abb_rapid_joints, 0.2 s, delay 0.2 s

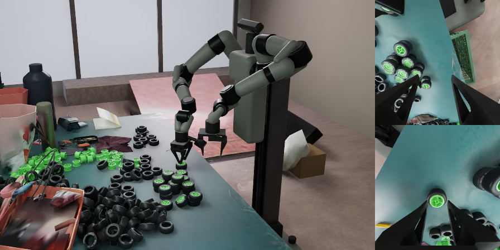R joints -50 14 -80 -100 -34 34 -76, 354 97 46, 0 2 -100, 69 72 1, 43. L joints -77 87 -92 -121 -12 2 -59, 296 291 150, 0 -1 -100, -91 41 0, 66. Camera 907 1704 827, -32 -88 -34, -94 34 0
T_ROB_R: MoveAbsJ [-50.1,13.8,-80.4,-100.0,-34.0,34.3,-76.0], vmax, fine, tool0;
T_ROB_R: g_MoveTo 43.1;
T_ROB_L: MoveAbsJ [-76.8,86.8,-91.6,-121.2,-12.2,2.2,-58.9], vmax, fine, tool0;
T_ROB_L: g_MoveTo 66.3;

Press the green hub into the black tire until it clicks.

T_ROB_R: MoveAbsJ [-50.7,14.3,-80.4,-100.6,-33.9,35.3,-76.5], vmax, fine, tool0;
T_ROB_R: g_MoveTo 14.3;
T_ROB_L: g_MoveTo 67.9;
